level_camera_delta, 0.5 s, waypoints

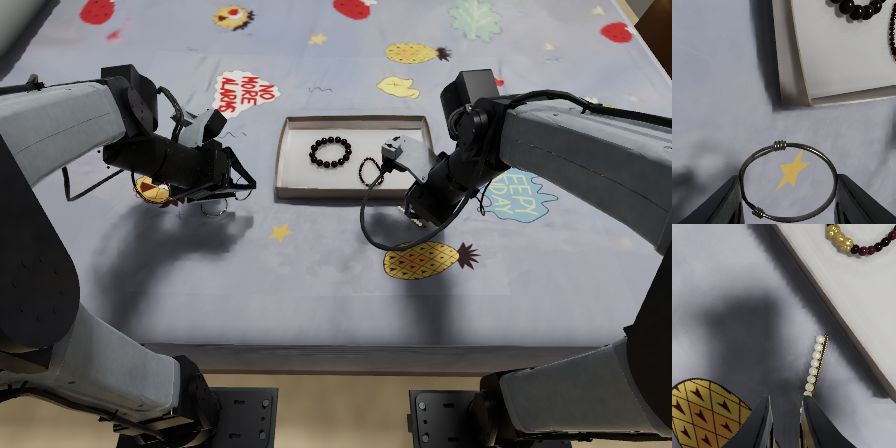R 127 486 307, -28 94 18, 59 2 81, 17. L -161 467 338, 55 80 24, 84 -54 -9, 46. Camera 564, 0 87 50, 100 0 0

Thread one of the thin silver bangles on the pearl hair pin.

R514503501503521498504 L500500500500500500495
